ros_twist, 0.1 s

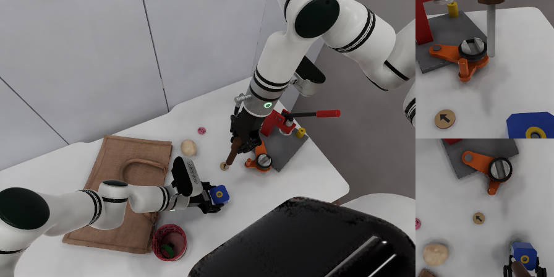R 311 -124 293, 2 16 -99, -100 2 -2, 26. L 279 -50 75, -9 -69 -72, -99 11 2, 51. Camera 103 65 776, 45 -23 -86, -46 -89 0

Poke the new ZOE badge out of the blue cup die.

right_twist: {linear: {x: 0.081, y: -0.159, z: 0.125}, angular: {x: 0.14, y: -0.03, z: -0.56}}
right_gripper: {position: 0.015}
left_twist: {linear: {x: -0.055, y: -0.058, z: 0.051}, angular: {x: 0.79, y: 0.14, z: 0.24}}
left_gripper: {position: 0.040}
